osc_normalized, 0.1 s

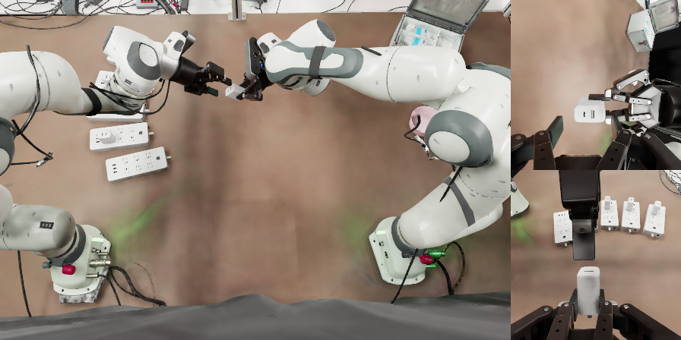R 442 -11 246, -1 63 -77, 100 1 -1, 28. L 440 45 277, 1 -76 -64, 1 -64 76, 68. Camera -169 -28 1210, 34 -2 -94, -3 -100 1

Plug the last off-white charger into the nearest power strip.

[0.000, 0.000, 0.000, 0.000, 0.000, 0.000, 1.00, 0.008, -0.032, -0.027, -0.006, -0.002, 0.001, -0.54]
